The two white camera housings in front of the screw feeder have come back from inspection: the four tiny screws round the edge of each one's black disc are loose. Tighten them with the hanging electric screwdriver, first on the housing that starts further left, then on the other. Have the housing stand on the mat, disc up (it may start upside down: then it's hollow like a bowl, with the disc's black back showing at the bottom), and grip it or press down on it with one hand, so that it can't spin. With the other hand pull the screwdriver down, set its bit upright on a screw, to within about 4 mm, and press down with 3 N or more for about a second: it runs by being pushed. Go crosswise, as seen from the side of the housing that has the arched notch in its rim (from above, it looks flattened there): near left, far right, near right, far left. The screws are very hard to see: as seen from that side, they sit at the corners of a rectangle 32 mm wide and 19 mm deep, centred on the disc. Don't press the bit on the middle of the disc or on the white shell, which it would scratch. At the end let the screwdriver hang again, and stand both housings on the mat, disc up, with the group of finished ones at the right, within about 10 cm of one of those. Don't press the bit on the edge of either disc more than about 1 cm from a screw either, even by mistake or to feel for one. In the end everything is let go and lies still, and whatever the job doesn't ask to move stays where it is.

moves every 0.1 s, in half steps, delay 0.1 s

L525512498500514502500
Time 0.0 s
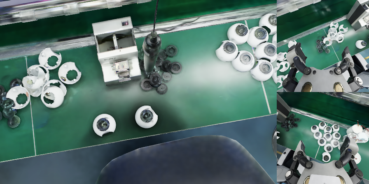C580 R608674313458555572586500551121e624683205 L389673274520560577597500474121e409678167

L547524496497530506500
Re520474479 L572542494495544507500e477460470
Re527464472 L583550492492552509500e467448470
R503506496 L590558487490556510494
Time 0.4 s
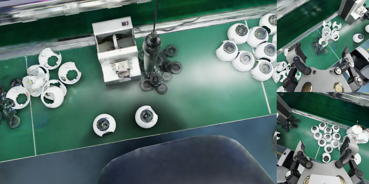C580 R608674313457555572586500551121e625682203 L400678274535562570587505452121e406674165

L591554489492554509494
Re520470481 L593550492492554509493e440412498
Re524464476 L590548493494556509500e402318501
R477520482504494503500 L591562481488560512495
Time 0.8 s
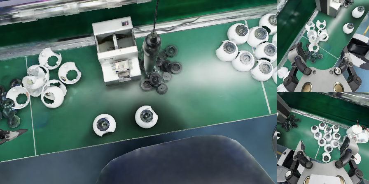C580 R608674313457555572586500551121e626679200 L417686273554566552564509423114e397661165

R453532465510490510500 L604572475487566514500e423330582
R428554445515486517493 L614572475487572514500e441364620
R414564434519482521493 L606570474486566512500e463384642
R407570427518480523491 L589560481490558512495
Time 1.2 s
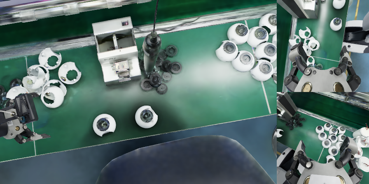C580 R600680307450548572582499557119e620683192 L434696271563572527530509405110e384634176

R411568426518482523495 L586556482492556513495
R411566426518484525493e436476404 L586556482492558513494e537414675
R411566426518484525495e506420395 L586554482492558513500e559432677
R409576413515478521493e542402410 L574552482492554513500
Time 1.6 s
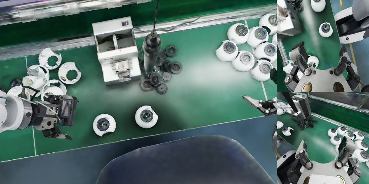C580 R581693294435526571573500568108e600688177 L455707268561579494484505401104e386615211

R401582404516474523495e534420435 L571546488492548511500
R414568412513476520500e522444457 L558536494495536507500
R430554423509480518500e515462472 L546526494497528506500
R464532451502490511500 L523514494497516504500e539488543
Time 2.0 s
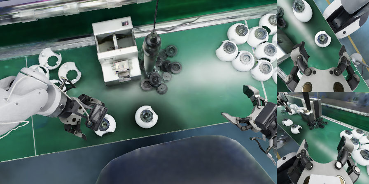C580 R568703285426513565566499575102e603679167 L466715267552582475457500410103e398611234

R495508481 L509504497e523484520
R506498491 L496502501
R506498491
R506498491
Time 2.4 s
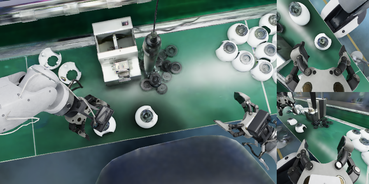C580 R563707280422510562563500578102e603678166 L469717266549582470451498413103e402610239

R506498491
R505500493
R505500497
hold
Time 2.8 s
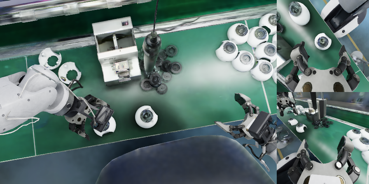C580 R564707279422509562563501578102e604677166 L469717266549582471451498413103e403610240

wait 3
L509518495
L518536491
L521546485
L521544485
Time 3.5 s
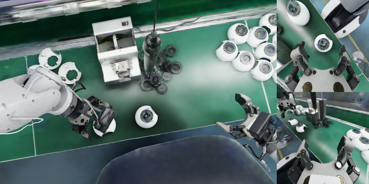C580 R564707279422509562563501578102e604676165 L471721265549582471451498413103e404612242

L518536487e521510522
L514528488e521506520
L505516493500500500460
L501508496500500500460
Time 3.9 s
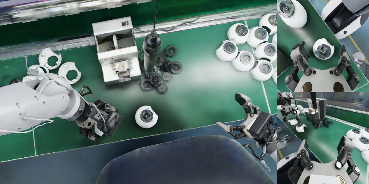C580 R564707279422509562563501578102e604676165 L475727263549582471451499413097e407614245

L498504498500500500460
L498504498500500500476
L498502498500500500477
L498502498500500500477
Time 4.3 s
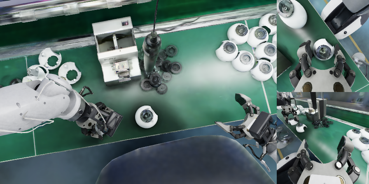C580 R564707279422509562563501578102e604676165 L475727263549582471451499413072e407614246

L498502498500500502477
L498488498
L498474498
L500468502
L499470504
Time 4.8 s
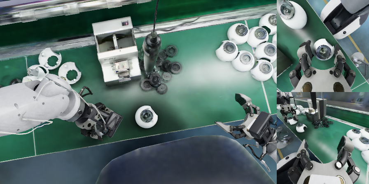C580 R564707279422509562563501578102e604676165 L475725263549582471451498413072e407613245

L500482502
L500492502
hold
hold
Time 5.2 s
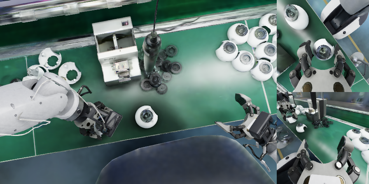C580 R564707279422509562563501578102e604676166 L475722263549582471451498413072e406611244

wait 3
L533488508500486500490
L564478515500472500490
Re540474505 L598468519502462498490
Re552466507 L616464522500454500490
R493504493 L624466520498452500490
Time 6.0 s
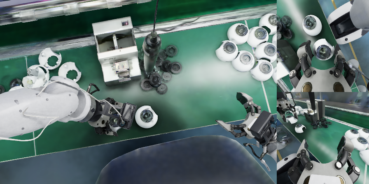C580 R564706279423509563563500577102e607674166 L489718267554583484475498403072e409609245

L626474520500452500490
Re545468512 L629492518500452500490e557530546
Re558458516 L631508515498452500490e570550555
R495504493 L624532509498452498490
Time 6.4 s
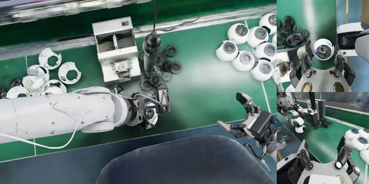C580 R564706279423509563563501577102e612671167 L514714274555583507514499401072e420611253

L618548510498454498490
Re542468517 L583558500496468497490
Re549462521 L555554497499480496490e569542522
R497504495 L522544500498488498490e553512513
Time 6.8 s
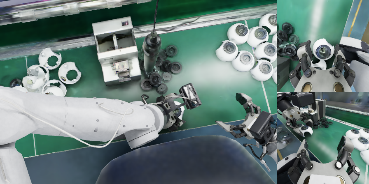C580 R564707279423509563563501578102e617667169 L534723277552582523542498409072e436623262

L507534497
L500518502502500502517
Re522484512 L502508500500500500517
Re518486511 L502504498500500500514
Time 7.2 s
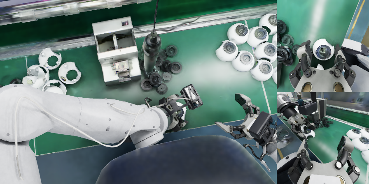C580 R564707279422509562563501578102e620665170 L535728277552582524545498411079e441625263

hold
hold
hold
hold
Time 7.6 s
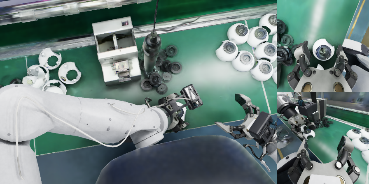C580 R564707279422509562562501578102e622663171 L535728277551582524545498411087e442625263

hold
hold
L491470494
L479440490
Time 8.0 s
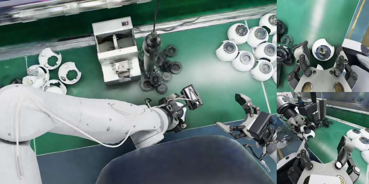C580 R564707279422509562563501578102e622663171 L535728277551582524545498411087e440624263

L462412506506500489500e445424476
Re515490509 L448404517512498478500e419426464
Re516488511 L428418538518496467494
L423432547522498457494
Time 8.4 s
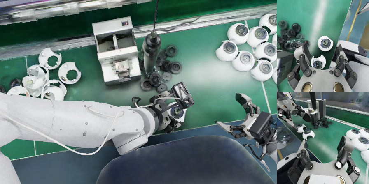C580 R564707279422509563563501578102e623662171 L528711278561574528544498410087e428614258

R476502496 L413444554522494453492
R451504491 L415444554522494453495
R417504486 L416448552522494453492
R400506483 L415448556522492453494
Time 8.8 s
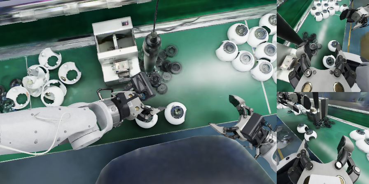C580 R557708277422510562563500578102e622663171 L513697288582542539544498410078e407616246

R400502483 L420454551520494455493
R409500486 L424456550519494459500e479528480
R433500490 L443470539513496470500e496514497
R455498492 L459482525509498481500
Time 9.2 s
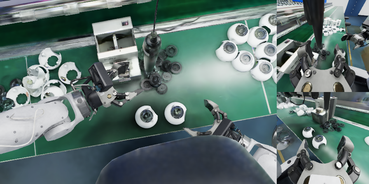C580 R538710274422510562562501578102e618669170 L498685298589507545546497411071e399622239

R480500497 L482492511504500490500
R494498499 L491500505
hold
hold
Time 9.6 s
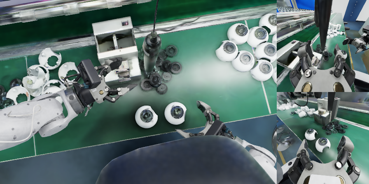C580 R534709273422509562562501578102e616671170 L495684300589501546546497411070e399624239

L522496514
L546496526502498500500
R490520508 L564496529
R479540517 L564500529e556494552
R476548522 L556500528e558488551
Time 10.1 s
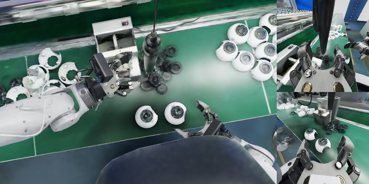C580 R533712274422509562562501578102e615673171 L504683305588500547547497412070e404625244

R476544522 L549500525
R480536519 L539500523
R485530516 L535498520
R494516509500500500460 L520500512502500500460e528490517
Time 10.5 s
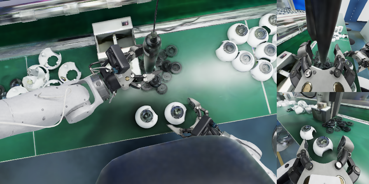C580 R528720278422509562562501578102e612680176 L513683310589500546546497411070e413624251

R499506504500500500460 L508500503502500500460e518488511
R500502500500500500460 L500502500500502502460
R500502500500500500478 L498500502500500502479
R500500500500500500478 L499498504500500502486
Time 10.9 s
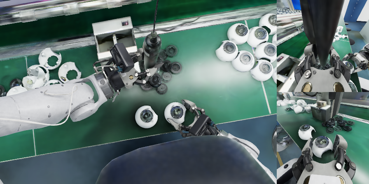C580 R528721279422509562562501578071e611682177 L515684310589500546546497411033e416624253

R502500500500500500478 L500498502500500500486
L500500500500500500486
R500504500
R500508500
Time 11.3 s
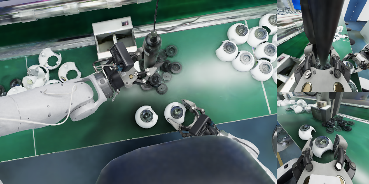C580 R528721279422509562562501578071e611682177 L515683311589500546546498411033e416623253

R500506500
R500506500 Le511490506
R500506500 Le511490506
R502506500
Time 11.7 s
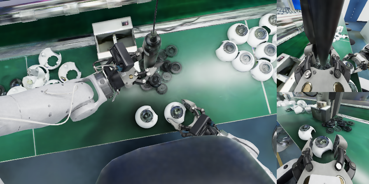C580 R528721279422508562562501578071e611682177 L515684311589500546546498411033e417622254

R502506498
R502506498
R500506500
R500506500
R502506498
R502506498
R502504498
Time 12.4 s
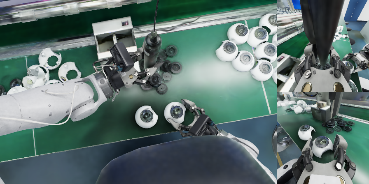C580 R528721279422508562562501578071e611682177 L515684311589501546546498411033e417622254

R502504498
R500506498
R500504498 L520502477
R502504498 L538504454
R502504498 L557504427496502497490
R500504498 L563506420494502497490
R500504498 L564508414494504497490e539506521
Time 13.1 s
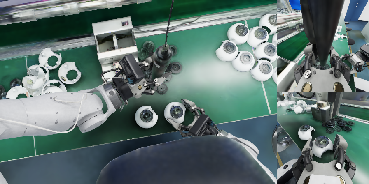C580 R528721279422508562562501578071e611682177 L522684302588501547547498412033e419623256

R502504498 L562508413494502497490e545508522
R502504498 L558514411
R500504498 L554514410494502497490
R500504498 L545512427494504497490
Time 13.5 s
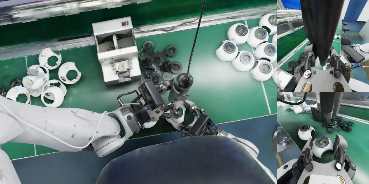C580 R528721279422508562562501578071e611682177 L533686286588500547547497412033e427625259

R502504498 L534508445494504497490e544510516
R502504498 L517504474e532498512
R500504498 L509504485
R500504498
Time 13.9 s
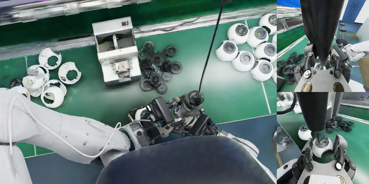C580 R528721279422508562562501578071e611682177 L539687277589500546546493411033e433628261

R502504498
R502504498
R500504498
R500504498
R502504498
R502504498
R500504498
R500504498
R502504498
R502504498
R500504498 L496502499
R500504498 L492504497
R502504498 L494510499
R502504498 L496510499e529490509
R500504498 L498512502e537486510
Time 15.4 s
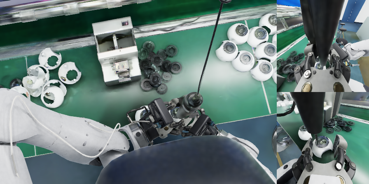C580 R528721279422508562562501578071e611682177 L538688276589500546546493411033e433629261

R500504498 L502508500
R502504498 L498508502
R502504498 L496512501
R500504498 L494514501e520496503
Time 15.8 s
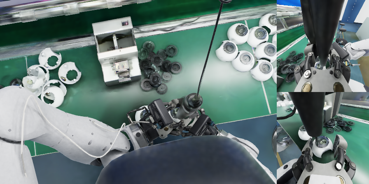C580 R528721279422508562562501578071e611682177 L538689276589499545545493411033e437627263

R500504498 L494514501e520494503
R502504498 L496514501
R502504498 L495514503
R500504498 L493514503
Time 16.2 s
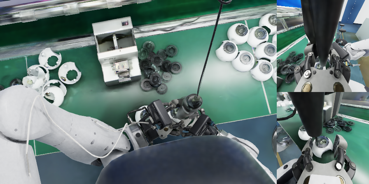C580 R528721279422508562562501578071e611682177 L539689276589498545545494411033e439627263

R500504498 L493514503
R502504498 L493514503
R502504498 L493514503
R500504498 L493514503
R500504498 L493514503
R502504498 L493514503
R502504498 L493514503
R500504498 L493514503
R500504498 L493514503
R502504498 L493514503
R502504498 L493514503
R500504498 L495498503
R500504498 L497480504
R502504498 L495476517
R502504498 L493474531
R500504498 L489490541
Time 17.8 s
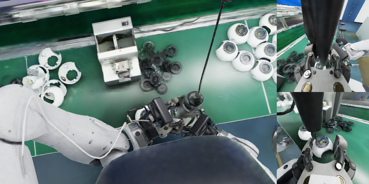C580 R528721279422508562562501578071e611682177 L538687277589501545545493411033e439623263

R500504498 L489498539
R502504498 L488504532e508490501
R502504498 L489502527e510488502
R500504498 L495500515
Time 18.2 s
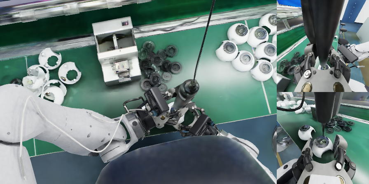C580 R528721279422508562562501578071e611682177 L536688284589500546545493411033e439621262

R500504498 L499504508
R502504498 L500508502
R502504498 L498512500
R500504498 L500508500
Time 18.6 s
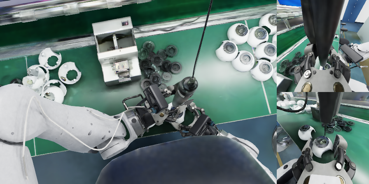C580 R528721279422508562562501578071e611682177 L535689285589500546546494411033e440621263

R500504498 L498508500
R502504498 L496510499
R502504498 L496514499e512504502
R500504498 L496514499e512500502
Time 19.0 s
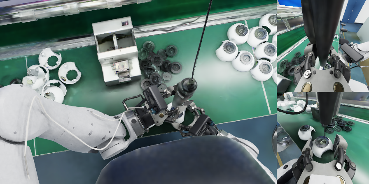C580 R528721279422508562562501578071e611682177 L535689285589499546545494411033e440623263

R500504498 L496514499
R502504498 L496512499
R502504498 L496512499
R500504498 L496512499
R500504498 L494512499
R502504498 L494512499
R502504498 L496512499
R500504498 L496512499
R500504498 L496512499
R502504498 L496512499
R502504498 L496512499
R500504498 L496512499
R500504498 L496512499
R502504498 L496512499
R502504498 L498496502
R500504498 L500478502
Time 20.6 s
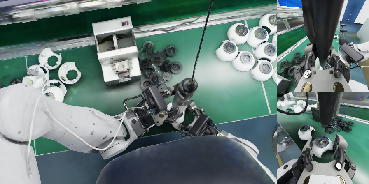C580 R528721279422508562562501578071e611682177 L536689285589498545545494411033e441623263

R500504498 L502482500
R502504498 L506486501
R502504498 L504502501
R500504498 L502508500
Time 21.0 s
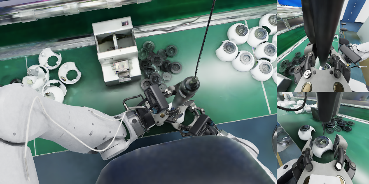C580 R528721279422508562562501578071e611682177 L536688285589501546546494411033e441620263

R500504498 L500510502
R502504498 L500508500
R502504498 L500508500
R500504498 L498508498
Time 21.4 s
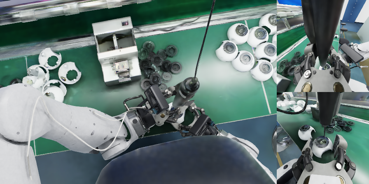C580 R528721279422508562562501578071e611682177 L536689285589500546546493411033e442621263

R500504498 L496512499
R502504498 L496512499
R502504498 L496512499
R500504498 L496512499
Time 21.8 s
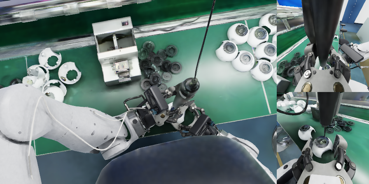C580 R528721279422508562562501578071e611682177 L536689285589498545545494411033e442622263

R500504498 L496512499
R502504498 L496512499
R502504498 L496512499
R500504498 L496512499
R500504498 L496512499
R502504498 L496512499
R502504498 L496512499
R500504498 L496512499
R500504498 L496512499
R502504498 L496512499
R502504498 L496512499
R500504498 L496512499
R500504498 L498494500
R502504498 L500478500
R502504498 L501482504
R500504498 L503488509
R500504498 L499502506
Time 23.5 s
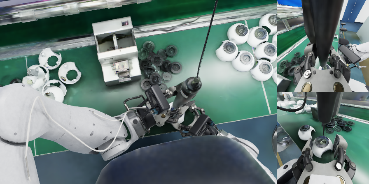C580 R528721279422508562562501578071e611682177 L536688284589501545545494411033e441620263

R502504498 L499508504
R502504498 L500510500
R500504498 L500508500
R500504498 L498508500
